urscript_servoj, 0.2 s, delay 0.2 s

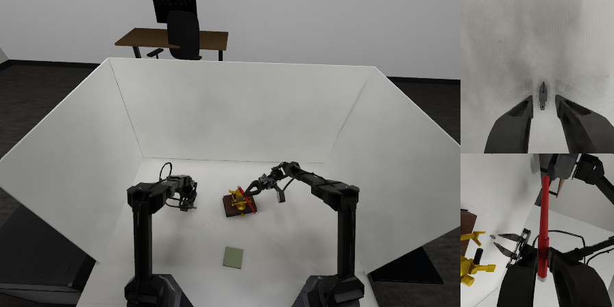R joints 9 37 -1 66 92 124, 371 -27 195, -43 86 -29, -39 11 91, 13. L joints -8 31 14 0 43 -86, 415 233 25, 1 -1 -100, 98 -21 2, 26. Camera -114 69 943, 70 -3 -72, -1 -100 3
servoj([0.1643, 0.6413, -0.0162, 1.1479, 1.6067, 2.1570]) # right
rq_move(207) # right
servoj([-0.1400, 0.5424, 0.2399, -0.0068, 0.7530, -1.4999]) # left
rq_move(159) # left

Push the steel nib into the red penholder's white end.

rq_move(254) # right
servoj([-0.1397, 0.5732, 0.2414, -0.0086, 0.7211, -1.4979]) # left
rq_move(157) # left
